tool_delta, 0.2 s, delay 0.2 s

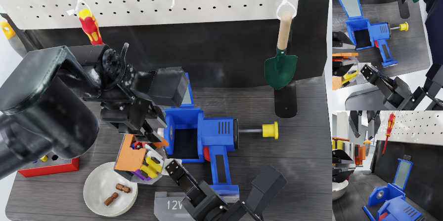R -116 692 292, -57 18 80, 27 96 -2, 7. L -141 617 340, 27 96 -3, -26 5 -96, 22. Camera 856, -16 84 52, 98 19 0

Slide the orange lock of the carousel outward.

R500500500500500500493 L503497531501500500501
